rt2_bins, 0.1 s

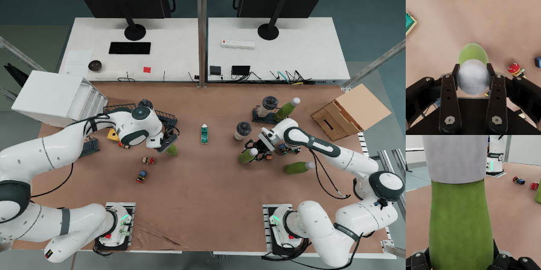R 368 -293 123, -55 75 -37, 81 59 0, 71. L 423 196 238, -10 -10 -99, -72 69 0, 42. Camera 181 -8 1168, 30 -1 -95, 0 -100 1

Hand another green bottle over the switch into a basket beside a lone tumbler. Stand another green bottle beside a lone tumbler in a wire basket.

0 128 128 132 128 129 128 167 128 128 132 128 128 128 249
